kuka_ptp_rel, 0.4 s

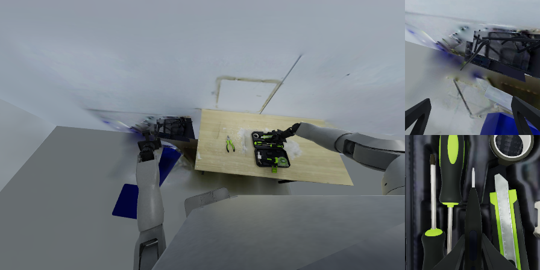R joints -34 -64 82 45 -27 25 48, 417 -638 42, 12 39 -91, 95 -30 0, 17. L joints -6 8 1 -97 -1 41 -1, 592 301 187, 77 11 -63, 1 -99 -16, 89. Torso joints -104. Base. Head -15 62. Camera 172 41 911, 45 -12 -88, -26 -97 0

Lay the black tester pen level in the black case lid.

R: PTP_REL {A1 0.00, A2 0.11, A3 0.00, A4 -0.51, A5 0.16, A6 0.33, A7 0.00}
R: GRIP(27.9)
L: GRIP(88.9)
